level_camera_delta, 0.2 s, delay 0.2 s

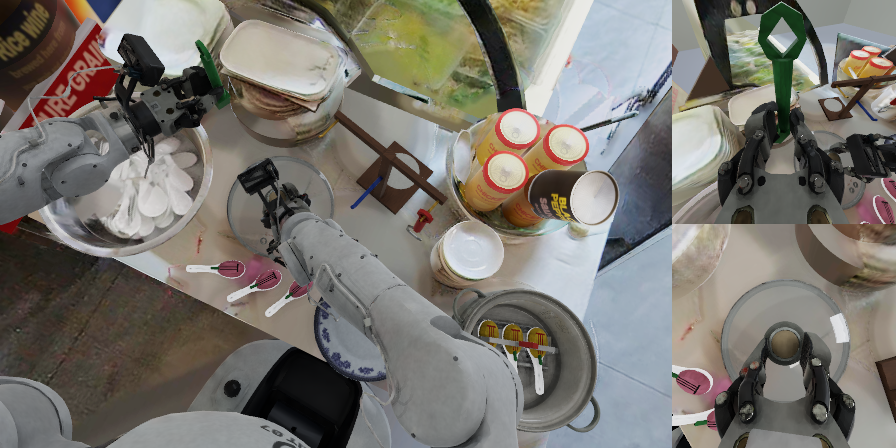R -121 830 285, -37 70 61, 85 -2 53, 45. L -206 614 411, 78 17 61, 62 0 -79, 15. Camera 891, 0 96 27, 100 0 0

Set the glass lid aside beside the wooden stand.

R500500500500501500521 L500500500500500500485
